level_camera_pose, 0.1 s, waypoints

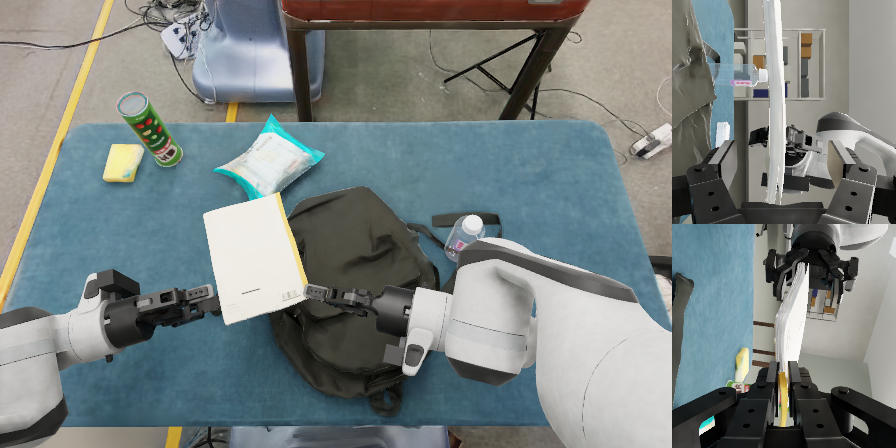R -39 654 160, -96 14 26, -16 -98 -8, 6. L -211 652 151, 96 -1 28, -1 -100 -1, 60. Camera 867, -1 92 40, 100 1 0
R490663290404514526484402492006 L447663288596499528499400499060

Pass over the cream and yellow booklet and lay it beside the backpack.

R490664290404513525484402492000 L450664289595500532500400500060
